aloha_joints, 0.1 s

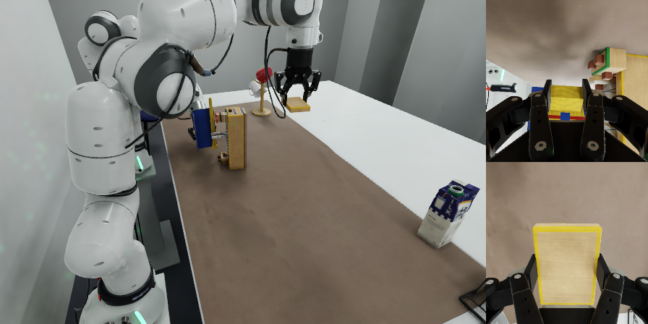R joints -11 12 36 -76 -7 86 -56, 562 -198 368, 0 0 -100, 99 -16 0, 64. L joints 9 -15 -20 -161 -78 117 -42, 334 182 71, -1 -83 -55, 100 2 -4, 39. Camera 146 -903 647, 28 80 -53, 95 -33 0
[0.156, -0.264, -0.354, -2.803, -1.364, 2.037, -0.728, 0.45, -0.188, 0.202, 0.622, -1.328, -0.126, 1.498, -0.983, 0.73]

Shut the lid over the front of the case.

[0.169, -0.112, -0.352, -2.700, -1.349, 2.044, -0.714, 0.00, -0.188, 0.202, 0.622, -1.328, -0.126, 1.498, -0.983, 0.27]
